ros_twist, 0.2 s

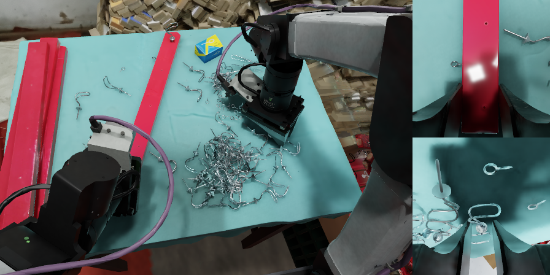R 292 -250 13, -11 -8 -99, 69 -73 -2, 24. L 242 78 23, 73 -27 -62, -35 -94 0, 39. Camera 51 -3 549, 43 -14 -89, -17 -98 7

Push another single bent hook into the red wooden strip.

right_twist: {linear: {x: -0.003, y: 0.002, z: -0.003}, angular: {x: 0.00, y: 0.02, z: -0.01}}
right_gripper: {position: 0.021}
left_twist: {linear: {x: 0.000, y: 0.000, z: 0.000}, angular: {x: 0.00, y: 0.00, z: 0.00}}
left_gripper: {position: 0.034}
